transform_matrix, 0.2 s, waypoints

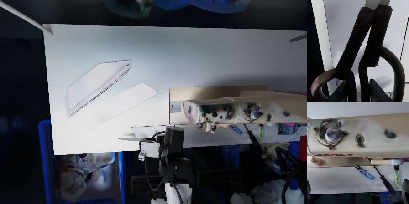R 270 -206 328, 49 -2 -87, -3 -100 1, 98. L 217 124 62, -6 -1 -100, 100 1 -6, 23. Camera 460 229 695, -11 -11 -99, -2 -99 11
right matrix: 0.872 -0.031 0.488 0.270 -0.024 -0.999 -0.020 -0.206 0.488 0.006 -0.873 0.328; gripper: 0.098
left matrix: -0.009 0.998 -0.055 0.217 1.000 0.008 -0.008 0.124 -0.008 -0.055 -0.998 0.062; gripper: 0.023

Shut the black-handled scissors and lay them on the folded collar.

right matrix: 0.873 -0.031 0.487 0.270 -0.025 -0.999 -0.020 -0.206 0.488 0.006 -0.873 0.328
left matrix: -0.011 1.000 -0.022 0.225 0.999 0.011 -0.038 0.118 -0.038 -0.022 -0.999 0.068; gripper: 0.000
